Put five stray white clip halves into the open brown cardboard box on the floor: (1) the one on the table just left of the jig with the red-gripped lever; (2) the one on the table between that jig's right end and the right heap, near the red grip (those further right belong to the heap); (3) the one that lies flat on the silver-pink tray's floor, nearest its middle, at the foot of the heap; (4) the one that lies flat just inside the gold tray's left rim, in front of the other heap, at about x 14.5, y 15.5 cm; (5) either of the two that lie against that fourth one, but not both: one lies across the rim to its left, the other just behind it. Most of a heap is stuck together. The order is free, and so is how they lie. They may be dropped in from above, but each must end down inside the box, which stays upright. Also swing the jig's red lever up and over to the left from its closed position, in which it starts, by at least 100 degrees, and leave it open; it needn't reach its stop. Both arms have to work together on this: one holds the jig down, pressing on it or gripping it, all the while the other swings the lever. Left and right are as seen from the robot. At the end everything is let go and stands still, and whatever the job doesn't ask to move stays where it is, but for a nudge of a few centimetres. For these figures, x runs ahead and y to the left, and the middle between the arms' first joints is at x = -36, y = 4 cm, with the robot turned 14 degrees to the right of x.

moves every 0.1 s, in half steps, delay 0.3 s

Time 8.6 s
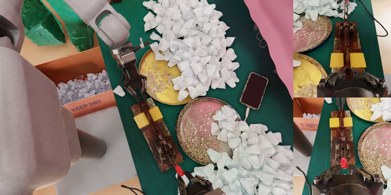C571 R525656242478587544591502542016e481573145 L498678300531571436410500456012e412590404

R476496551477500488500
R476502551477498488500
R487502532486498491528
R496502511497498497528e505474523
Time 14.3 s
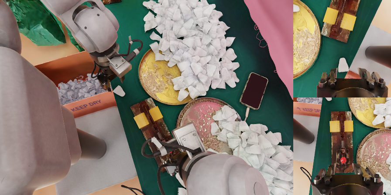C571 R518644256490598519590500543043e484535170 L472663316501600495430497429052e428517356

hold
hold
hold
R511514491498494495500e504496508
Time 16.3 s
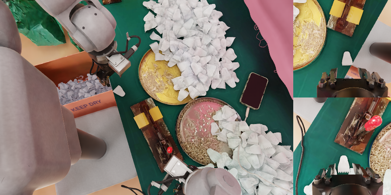C571 R528672236499600500560500580043e493530188 L471662320501600500432500426052e427514352

R503516503 L494544504
R501516503 L491546501499498502500
R501510503 L494532500
R502514501 L496526501
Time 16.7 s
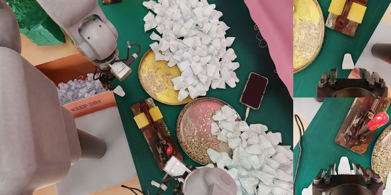C571 R528676236499600500560501580043e496531189 L471673320502600500433501426052e439516348

R502520501 L497524501e527526526
R502520501 L497522501e523528531
R502516501 L499518497
R501512503 L501514498
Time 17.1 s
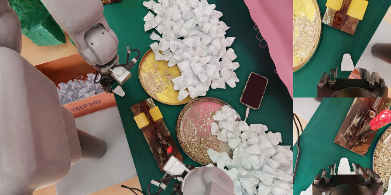C571 R528679236499600500560500580043e498533190 L470679320501600500433501426052e446520349

R501510503 L503512499
R501510503 L502512501
R502510501 L502512501e510518520
R502510501 L502512501e509520522
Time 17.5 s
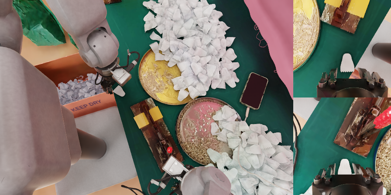C571 R528683236499600500560501580043e500535191 L470682320501600500433500425052e450524353

R502506501 L499508497
R502504501
hold
hold
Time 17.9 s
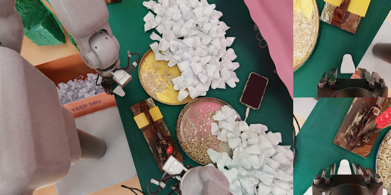C571 R528684236499600500560500580043e501536191 L470684320501600500433500425052e452527355

R500504500
hold
R499504497
R499504497
R499504497
R499504497
R499504497
R499504497
R499504497
R499504497
R499502497498500499494 L500500500501498503494
R499502497498500499494 L500500500501498503494
R489498496500500500488 L502474501500500500488
R477494494500500500488 L498446499500500500488
R473476493500502500488 L503432499499500497488
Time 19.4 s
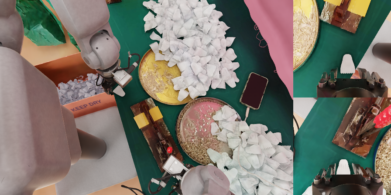C571 R529684236499600500560500580042e501536191 L470684320500600500434500425051e452527355

R476458496500500500488 L503434499499500497488
R480456491500500500488 L502460501501500498488e455462466
R483468488500500500488 L503486499501500498488e487474458
R485476489502502501490 L499500504502500501488
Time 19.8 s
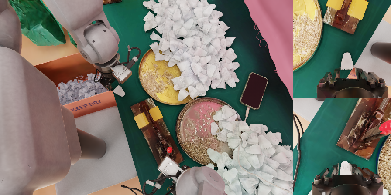C571 R526682235500600500560500580027e499534190 L470676320500600500434500425037e443522355

R486480491502502501492 L497500501500500500488
R490484492500500500493 L497500501500500500489
R490488492499500502495 L500500500500500500491e499494485
R491490495 L498500499500500500492e499492483
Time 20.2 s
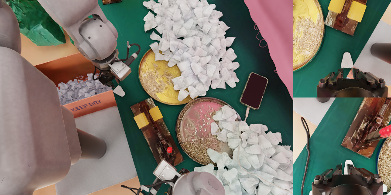C571 R523674233500600500560500580010e492529186 L471671320501600500433500425019e438517350

R493492496 L499500502500500500494
R492492497 L499500502500498500495
R493492496
R493492496
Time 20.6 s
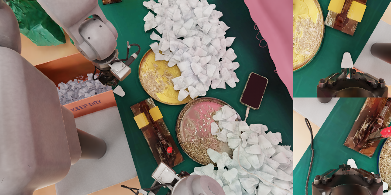C571 R522672232500600500560500580000e489528184 L471672320501600500433500426004e438516348

R494496498
R496498501
R496500501 L500498500500500500504
hold
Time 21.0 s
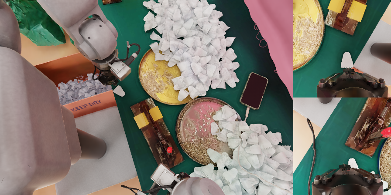C571 R521670231500600500560500580000e487527183 L470672320500600500434500425000e438516348

hold
hold
hold
hold
